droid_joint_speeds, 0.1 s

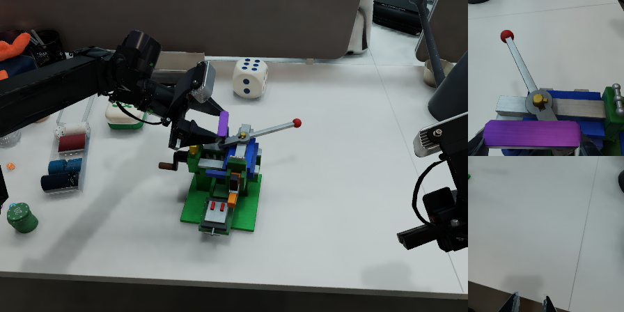R joints 21 47 64 -61 14 -9, 236 -267 267, 72 1 -70, 28 -92 28, 20. L joints -16 124 109 -42 54 62, 460 27 165, 6 -87 -49, -99 0 -12, 62. Camera -32 -36 616, 68 5 -73, 7 -100 0

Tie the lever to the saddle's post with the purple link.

[0.00, 0.00, 0.00, 0.00, 0.00, 0.00, 0.78, 0.00, 0.01, -0.02, 0.03, 0.00, 0.00, 0.77]
